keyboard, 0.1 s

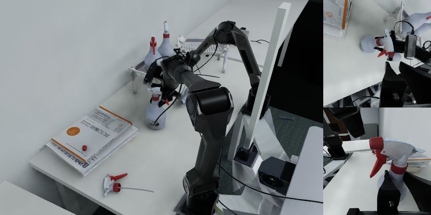R -23 713 947, -55 27 -79, -82 1 57, 35. L 30 610 894, -5 81 59, 40 -52 75, 27. Camera 834, 0 62 79, 100 0 0

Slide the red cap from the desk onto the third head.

R> x35 L> a4 f1 s11 k2 e1 z12
